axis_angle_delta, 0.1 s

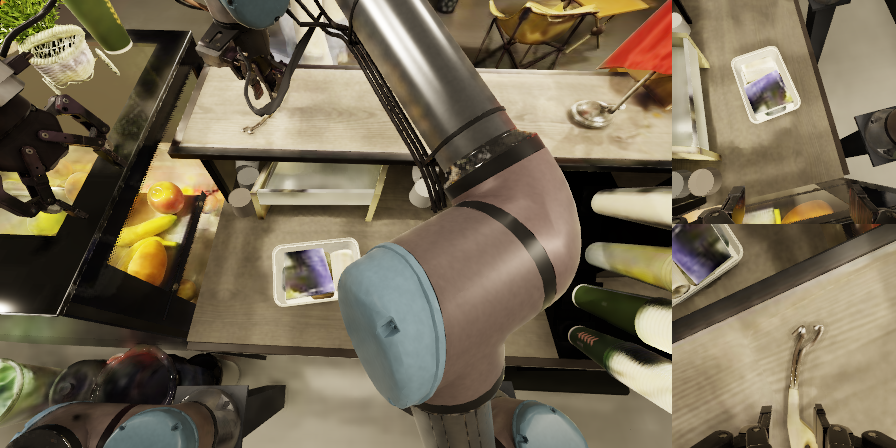R 620 158 353, 14 -4 -99, 46 89 3, 36. L 339 346 418, -8 -28 -96, -96 26 0, 83. Camera 109 21 747, 46 -1 -89, -1 -100 0

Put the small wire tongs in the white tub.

right position: 0.6 0.0 -1.0; rotation: -0.67 0.67 0.33 1.7; gripper: 3.6
left position: 0.0 0.0 0.0; rotation: 0.85 0.02 0.53 0.1; gripper: 8.3
